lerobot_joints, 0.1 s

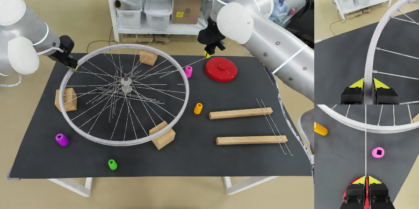R joints -6 -73 49 52 -84 -9 -79, 828 -259 150, -1 2 -100, 89 46 0, 4. L joints 3 -45 15 73 31 50 22, 797 388 84, 32 -13 -94, -39 -92 0, 14. Camera 150 15 722, 56 -4 -83, -1 -100 4
{"right_j1.pos": -5.9, "right_j2.pos": -72.7, "right_j3.pos": 49.3, "right_j4.pos": 52.0, "right_j5.pos": -84.1, "right_j6.pos": -8.8, "right_j7.pos": -79.3, "right_grip.pos": 5, "left_j1.pos": 3.2, "left_j2.pos": -44.6, "left_j3.pos": 15.2, "left_j4.pos": 72.9, "left_j5.pos": 30.9, "left_j6.pos": 49.6, "left_j7.pos": 22.2, "left_grip.pos": 17}

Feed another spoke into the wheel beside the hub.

{"right_j1.pos": -4.4, "right_j2.pos": -74.5, "right_j3.pos": 48.6, "right_j4.pos": 48.9, "right_j5.pos": -84.3, "right_j6.pos": -8.5, "right_j7.pos": -80.2, "right_grip.pos": 0, "left_j1.pos": 3.2, "left_j2.pos": -44.6, "left_j3.pos": 15.2, "left_j4.pos": 72.9, "left_j5.pos": 30.9, "left_j6.pos": 49.6, "left_j7.pos": 22.2, "left_grip.pos": 0}
